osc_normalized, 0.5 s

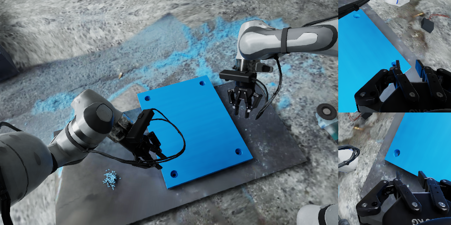R 455 -296 136, -62 26 -74, 76 40 -51, 43. L 383 77 149, -61 -50 -62, -74 64 21, 38. Camera 161 131 876, 47 -18 -86, -36 -93 0

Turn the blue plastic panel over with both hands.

[0.432, -0.072, -0.003, 0.002, 0.264, -0.507, -1.00, 0.256, 0.100, 0.027, -0.063, 0.385, 0.382, -0.45]
